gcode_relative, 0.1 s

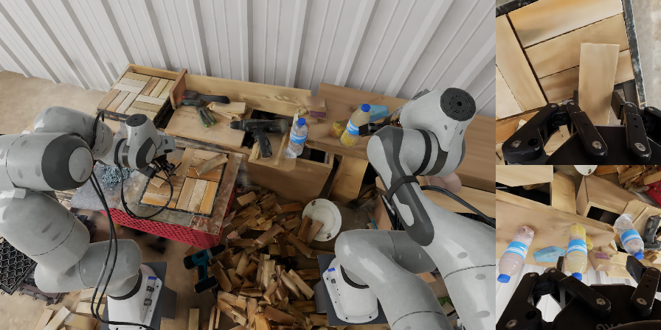R 348 -441 398, 47 0 -88, 1 100 0, 87. L 444 315 60, 0 -1 -100, 55 83 0, 48. Camera -173 -32 1104, 52 -1 -86, -4 -100 -2

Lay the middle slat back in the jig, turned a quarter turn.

T1 G91 G1 X0.0 Y0.0 Z0.0 A0.0 B0.0 C0.0 S87.5
T2 G91 G1 X6.4 Y-2.2 Z-0.9 A0.3 B0.3 C0.8 S7.9
